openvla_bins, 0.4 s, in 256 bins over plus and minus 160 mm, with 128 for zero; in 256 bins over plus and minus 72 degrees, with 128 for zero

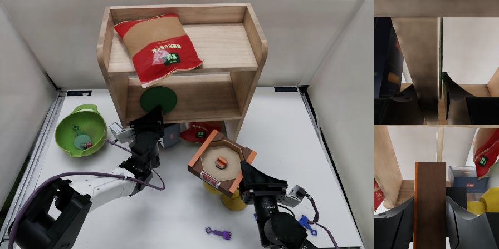R 160 121 648, -3 -82 57, -1 57 82, 40. L -99 -44 776, -15 -80 58, 1 -59 -81, 18. Camera 831, 2 -56 -83

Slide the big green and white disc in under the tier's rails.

128 128 128 128 128 128 0 128 133 136 123 127 129 115
